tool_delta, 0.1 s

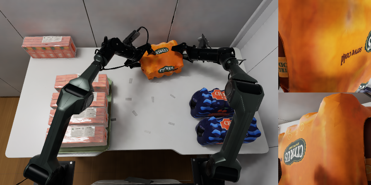R 219 759 560, -75 50 44, 60 79 14, 100. L 54 762 519, 67 71 21, 68 -71 21, 99. Camera 862, 2 92 40, 100 -2 0

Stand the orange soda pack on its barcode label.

R478481511508489501501 L481524502492500501501
